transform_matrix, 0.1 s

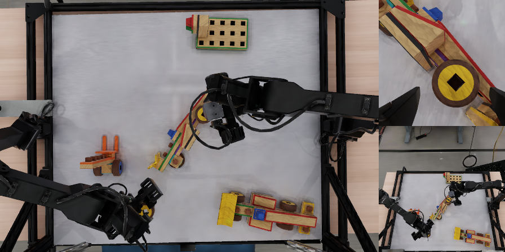R 38 -69 105, -14 49 -86, 97 26 -1, 65. L -242 123 67, -36 -32 -87, 66 -75 0, 51. Camera 0 -11 858, 0 0 -100, -1 -100 0
right matrix: -0.217 0.967 -0.137 0.038 0.832 0.256 0.493 -0.069 0.511 -0.007 -0.859 0.105; gripper: 0.065
left matrix: 0.654 0.663 -0.365 -0.242 0.578 -0.749 -0.325 0.123 -0.488 0.001 -0.873 0.067; gripper: 0.051

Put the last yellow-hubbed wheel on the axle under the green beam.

right matrix: -0.307 0.927 -0.217 0.009 0.742 0.375 0.556 -0.083 0.597 0.010 -0.802 0.130
left matrix: 0.468 0.848 -0.250 -0.198 0.743 -0.531 -0.408 0.084 -0.478 0.006 -0.878 0.093; gripper: 0.010
